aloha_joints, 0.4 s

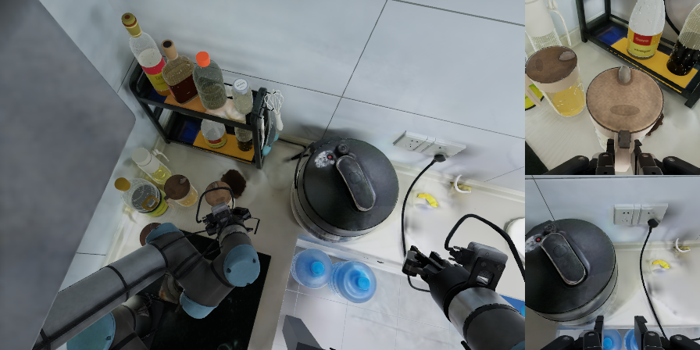R joints -73 -53 -113 -76 82 -164, 373 -370 427, 48 -1 -88, -2 -100 0, 35. L joints -121 -91 -132 -33 123 -246, 394 92 152, 45 37 -81, 64 -77 1, 19. Camera 268 -62 1020, 30 8 -95, 26 -97 0
[-2.105, -1.594, -2.297, -0.573, 2.155, -4.286, 0.22, -1.272, -0.928, -1.970, -1.335, 1.424, -2.854, 0.40]

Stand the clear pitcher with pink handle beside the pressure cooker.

[-2.084, -1.640, -2.296, -0.401, 2.086, -4.025, 0.00, -1.272, -0.928, -1.970, -1.335, 1.424, -2.854, 0.41]
